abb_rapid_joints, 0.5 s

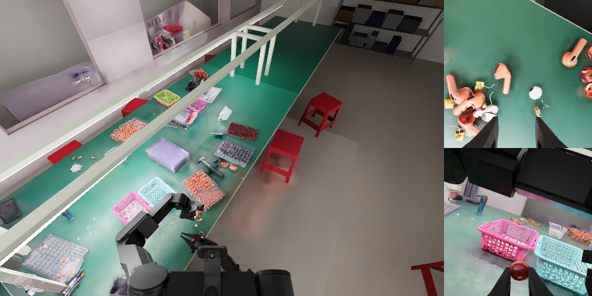R joints 0 0 40 -93 19 24 -20, 281 171 116, 34 91 24, 86 -41 31, 13. L joints 45 -32 -55 78 63 -62 -78, 402 134 61, -14 -34 -93, -99 11 11, 27. Camera -76 -22 1215, 66 -1 -75, 1 -100 1
T_ROB_R: MoveAbsJ [0.3,0.4,40.0,-92.5,19.1,24.0,-20.4], vmax, fine, tool0;
T_ROB_R: g_MoveTo 13.4;
T_ROB_L: MoveAbsJ [44.9,-32.2,-54.5,78.0,63.0,-61.9,-78.0], vmax, fine, tool0;
T_ROB_L: g_MoveTo 27.4;

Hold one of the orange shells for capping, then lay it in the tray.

T_ROB_R: MoveAbsJ [0.4,0.7,39.9,-92.4,18.7,23.9,-20.3], vmax, fine, tool0;
T_ROB_R: g_MoveTo 9.2;
T_ROB_L: MoveAbsJ [48.8,-29.7,-61.8,79.0,50.6,-63.9,-72.9], vmax, fine, tool0;
T_ROB_L: g_MoveTo 26.9;
